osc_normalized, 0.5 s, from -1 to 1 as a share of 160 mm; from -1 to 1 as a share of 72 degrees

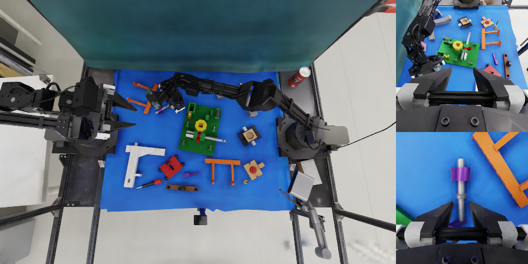R 157 141 18, -10 27 -96, 82 57 8, 32. L 3 208 301, 2 -82 -58, -100 -3 0, 41. Camera -147 15 801, 21 -2 -98, 2 -100 2

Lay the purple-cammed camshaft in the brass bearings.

[-0.001, 0.003, 0.000, 0.001, 0.001, 0.000, 1.00, 0.000, 0.000, 0.000, 0.000, 0.000, 0.000, -0.29]
